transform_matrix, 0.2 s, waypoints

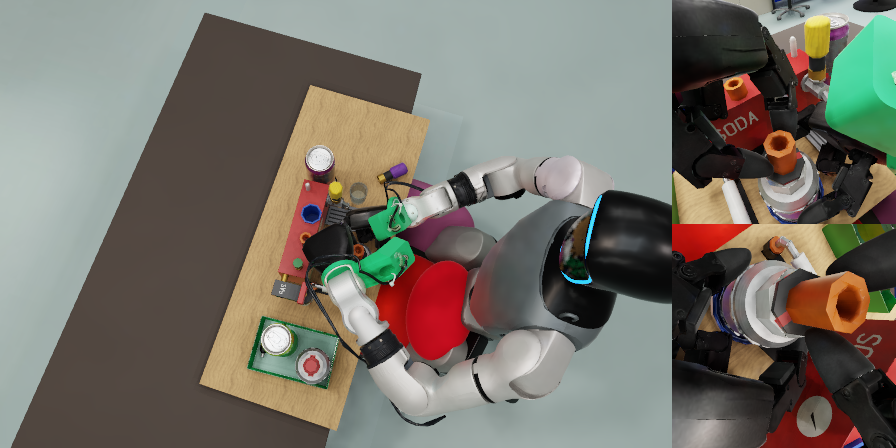R 297 43 74, -10 86 -49, 99 12 1, 63, tips -1 47 136, -4 122 128, -42 41 60. L 304 40 138, -21 -11 -97, -51 86 1, 19, tips 5 -72 129, 2 -100 124, -42 -41 59. Camera 259 236 1110, 9 -24 -97, -93 -36 0
right matrix: -0.065 0.993 -0.103 0.297 0.490 0.122 0.863 0.043 0.869 0.006 -0.494 0.074; gripper: 0.063; thumb: -0.001 0.047 0.136; index: -0.004 0.122 0.128; middle: -0.042 0.041 0.060
left matrix: -0.834 -0.512 -0.206 0.304 -0.501 0.859 -0.107 0.040 0.232 0.014 -0.973 0.138; gripper: 0.019; thumb: 0.005 -0.072 0.129; index: 0.002 -0.100 0.124; middle: -0.042 -0.041 0.059

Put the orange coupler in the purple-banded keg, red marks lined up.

right matrix: -0.065 0.993 -0.102 0.297 0.490 0.121 0.863 0.043 0.869 0.006 -0.495 0.075; gripper: 0.019; thumb: -0.001 0.048 0.136
left matrix: -0.929 -0.281 -0.241 0.301 -0.273 0.960 -0.065 0.037 0.249 0.005 -0.968 0.139; gripper: 0.000
